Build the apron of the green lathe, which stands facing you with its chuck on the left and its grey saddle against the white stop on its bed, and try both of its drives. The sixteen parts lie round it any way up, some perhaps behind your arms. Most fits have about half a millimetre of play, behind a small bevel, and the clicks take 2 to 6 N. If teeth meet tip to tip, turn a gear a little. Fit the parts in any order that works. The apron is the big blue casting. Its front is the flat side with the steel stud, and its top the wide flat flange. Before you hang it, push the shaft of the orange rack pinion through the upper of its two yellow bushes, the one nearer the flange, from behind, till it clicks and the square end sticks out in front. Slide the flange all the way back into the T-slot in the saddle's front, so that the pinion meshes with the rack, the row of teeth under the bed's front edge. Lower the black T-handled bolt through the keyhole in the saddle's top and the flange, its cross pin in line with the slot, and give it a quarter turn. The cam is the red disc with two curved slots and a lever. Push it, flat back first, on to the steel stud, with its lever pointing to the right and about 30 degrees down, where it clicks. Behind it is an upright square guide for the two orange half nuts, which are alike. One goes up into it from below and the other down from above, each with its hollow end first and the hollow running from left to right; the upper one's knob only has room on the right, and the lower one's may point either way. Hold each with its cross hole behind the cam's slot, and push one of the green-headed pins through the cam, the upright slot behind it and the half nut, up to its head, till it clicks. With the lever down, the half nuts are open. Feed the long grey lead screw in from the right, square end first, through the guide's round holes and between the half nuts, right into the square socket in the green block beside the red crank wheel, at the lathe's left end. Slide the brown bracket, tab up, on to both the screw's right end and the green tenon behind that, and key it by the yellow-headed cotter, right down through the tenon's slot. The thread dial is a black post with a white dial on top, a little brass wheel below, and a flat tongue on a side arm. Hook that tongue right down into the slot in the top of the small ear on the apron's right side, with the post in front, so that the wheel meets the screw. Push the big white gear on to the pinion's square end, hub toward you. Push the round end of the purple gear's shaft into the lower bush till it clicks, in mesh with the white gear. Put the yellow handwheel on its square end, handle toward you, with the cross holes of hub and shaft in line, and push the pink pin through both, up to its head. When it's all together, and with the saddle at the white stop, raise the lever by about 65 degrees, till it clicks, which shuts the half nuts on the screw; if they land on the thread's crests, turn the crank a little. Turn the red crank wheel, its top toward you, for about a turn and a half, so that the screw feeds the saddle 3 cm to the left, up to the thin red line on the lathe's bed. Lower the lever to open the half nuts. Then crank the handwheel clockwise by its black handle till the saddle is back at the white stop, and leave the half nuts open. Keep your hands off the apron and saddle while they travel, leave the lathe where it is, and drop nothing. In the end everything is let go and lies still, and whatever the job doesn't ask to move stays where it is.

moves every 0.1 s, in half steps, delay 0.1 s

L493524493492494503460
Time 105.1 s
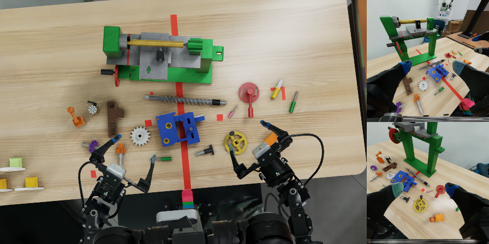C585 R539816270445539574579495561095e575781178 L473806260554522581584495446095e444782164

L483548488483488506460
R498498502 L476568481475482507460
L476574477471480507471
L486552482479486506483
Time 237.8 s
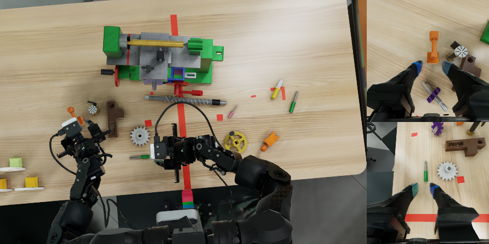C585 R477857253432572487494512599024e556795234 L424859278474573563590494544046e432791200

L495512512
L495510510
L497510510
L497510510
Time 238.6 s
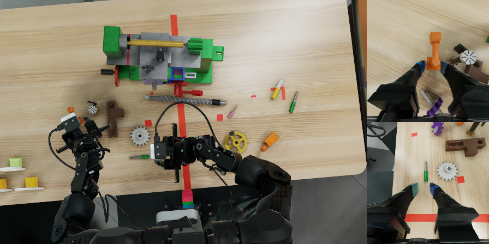C585 R477857253432572487494512599024e556795234 L422862281475574563590494543029e434793204

L502500500500500500476e508506497
L502498502500500498476
L498500498500500500476
hold
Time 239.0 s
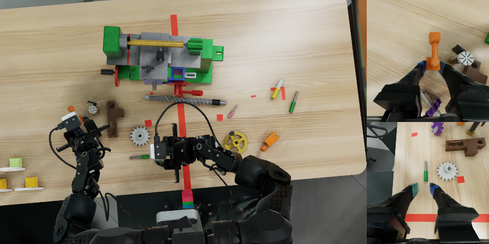C585 R477857253432572487494512599024e556795234 L423862281475573563590494543025e435793204

hold
hold
hold
hold
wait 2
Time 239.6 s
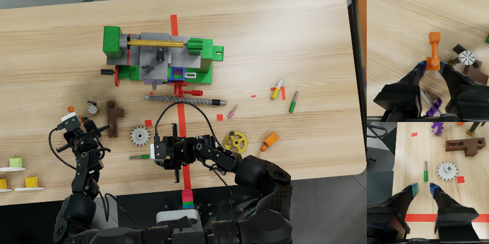C585 R477857253432572487494512599024e557795234 L423862281475574563590494543025e435793203

hold
R511490527508504501510 L496474504
R521482554516508500510 L493448505502502504490
R520480556516508500506 L489446509504502504490
R521474554516510500500 L492452523507506509490
R526472557518510500500 L492452537512510515490
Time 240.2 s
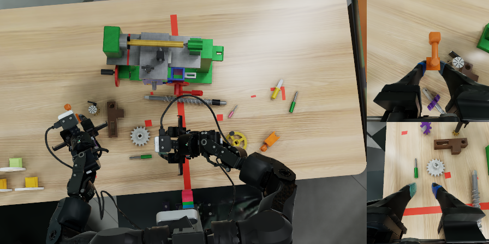C585 R481854262432574497499503600033e560793235 L422853283474572565591496541025e431790202

R533470566520512498500 L491448545514512518490
R520478542514508499500 L495462534511508511490
R531480527510506501500 L499462532511510511490e502502504
R550478525508508503500 L504456537513514513490e504502504
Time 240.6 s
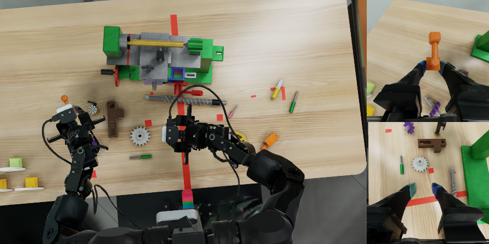C585 R487849271433574509505493600033e565790235 L420846289472565571594504534025e430789203

R567478535510510501500 L505446545517514514490
R538484520506506503500 L505466529509508507490
R541468528514504503500 L510452537513512511490
R558446544525502507500 L513432548518518520490
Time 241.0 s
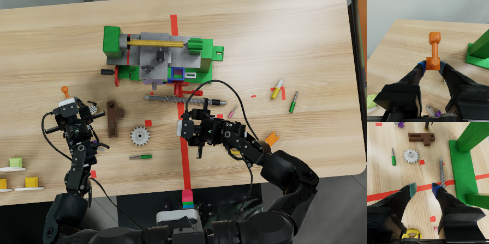C585 R497845277432572517510487599033e573786234 L421839295473557578596508528025e430789205

R566432559534500505500 L520412562526524523490
R551426555536496506500 L522414559526524523490
R533418548539490508500 L525418551524522523490e498496516
R534418544540488506500 L529418549522522522490e500496516
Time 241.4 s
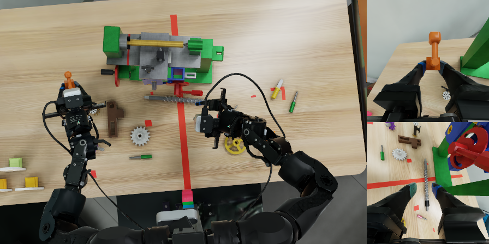C585 R507833286429564530510467594033e580781232 L424824305478541588597519516025e428787207

R531420533536486504500 L532418545522524522490
R527418529536486504500 L536416544524524521490
R526418519536484504500 L538418538524524523490
R527420513536482502500 L541422532522524522490
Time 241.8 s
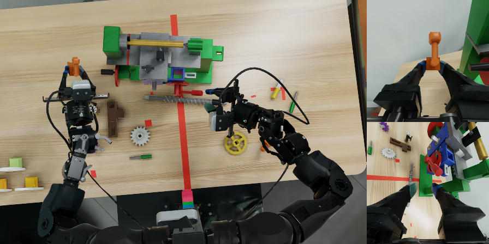C585 R514816293424552538501442581033e587773231 L432807314489522597594535503025e427786211

R526422503534480499500 L545422529522526522490
R524422496534480498500 L548422525522526522490
R524426486532478497500 L550428519522526522490
R522428482531476495500 L555430516520526522490
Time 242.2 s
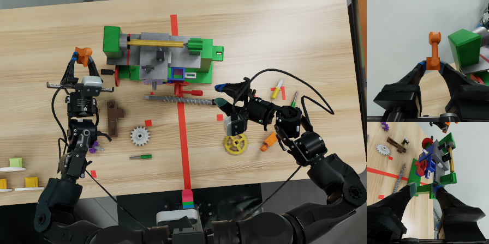C585 R519802292418544538490425565033e591766228 L441793318504508600587549493025e426783214

R517434472529472495500 L563440509518528520490
R514438463527470495500 L570442503518530518490
R505450450521470496500 L573460495512532515490
R496456445514470497500 L573470489511532513490
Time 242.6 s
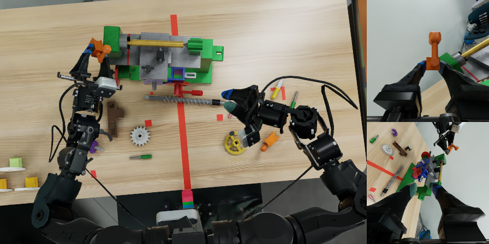C585 R523790284413541528476416548033e595759224 L454784319524499597577561481025e425782216

R493470455508476499500 L555480490507522509490e506504505
R491474453508476499500 L556484486507522507490e506506503
R490474441506472497500 L566484481508526505490
R489476449506476499500 L560488482506524505490
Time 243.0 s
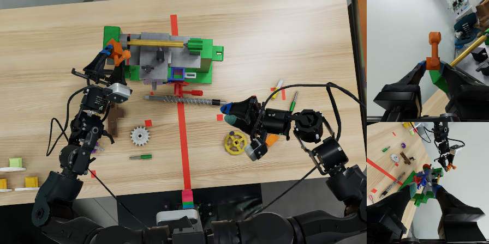C585 R521785273409540513467414539033e596756221 L465780316540496591569567472025e426781217

R491478447504476498500 L561494478503526506490
R493480435504470498500 L567490475505528509490
R494482445504476498500 L557490478505524507490
R494484445502476498500 L555494471504524504490
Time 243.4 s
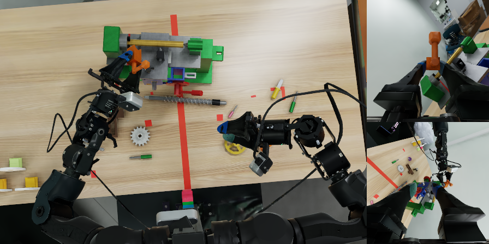C585 R520781263409541500462413532033e597753219 L476780312554498584560571463025e426781218

R495484433502470496500 L560496466503528506490
R496486441502474498500 L556496468503526506490
R491488451498480500500 L550498465502524504490
R485490450494480501500 L557500458501528506490
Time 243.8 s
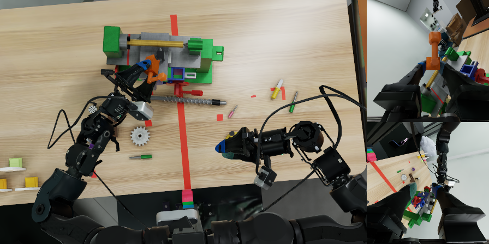C585 R519779252410541485456414524033e597751218 L486780306568499574550574455025e426781219

R486490458494484503500 L548502461501526506490
R492494479496492502500 L544504460502526504490
R497498494 L547506453500528504490
L541506456500524504490
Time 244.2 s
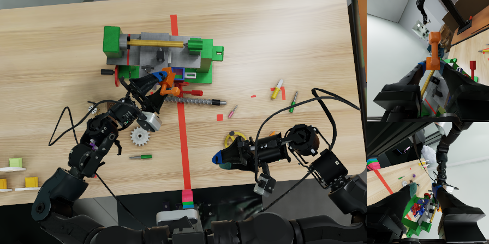C585 R518777246411540477455414524033e597751218 L495782297580502560538575447025e426780220

L537506454500524504490
L540510446497528506490
L535510453498524504490
L531508451498524504490e502506496
